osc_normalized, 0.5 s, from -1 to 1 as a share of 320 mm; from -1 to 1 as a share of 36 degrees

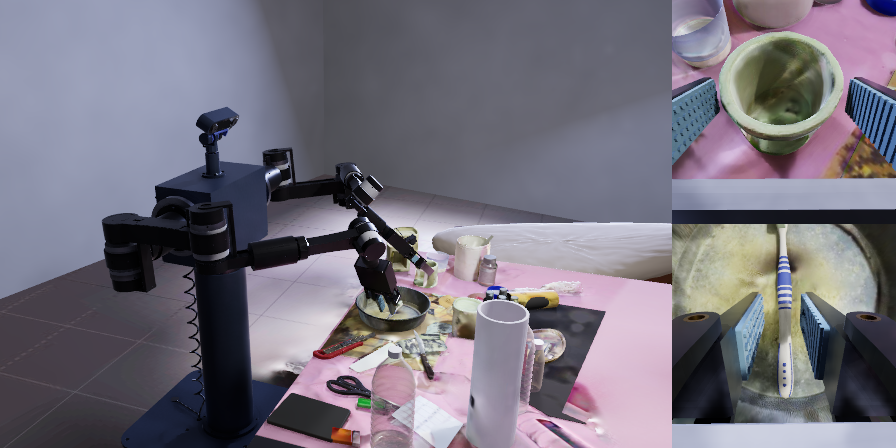R 568 56 44, 8 49 -87, 99 -15 0, 25. L 607 337 60, 54 47 -70, 66 -75 0, 82. Base. Camera 1025 -1471 880, -35 87 -34, 93 37 0

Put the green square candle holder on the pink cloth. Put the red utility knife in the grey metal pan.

[-0.023, -0.007, 0.145, -0.002, -0.007, 0.005, -0.21, -0.077, -0.091, 0.119, -0.004, 0.005, -0.006, -1.00, 0.000, 0.000, 0.000]
